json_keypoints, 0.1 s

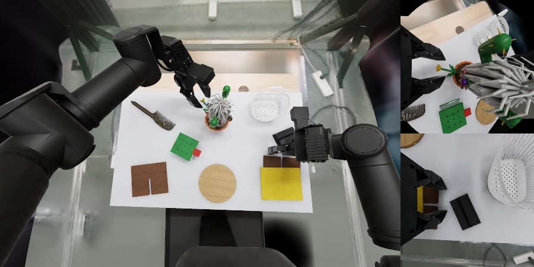R 220 -256 14, -1 0 -100, -1 -100 0, 60. L 404 58 91, -28 -38 -88, -81 59 0, 46. Camera 152 43 729, 19 4 -98, 3 -100 -3
{"right": {"points": [221.1, -256.6, 133.6, 220.6, -216.3, 13.7, 220.1, -296.3, 13.5]}, "left": {"points": [437.4, 103.8, 197.0, 377.6, 77.9, 91.0, 430.8, 39.0, 91.0]}}

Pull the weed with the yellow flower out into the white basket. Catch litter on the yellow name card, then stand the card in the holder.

{"right": {"points": [223.3, -254.5, 128.5, 223.0, -213.8, 8.7, 222.7, -293.8, 8.2]}, "left": {"points": [437.2, 103.8, 196.7, 377.9, 77.6, 90.6, 430.5, 39.2, 90.7]}}
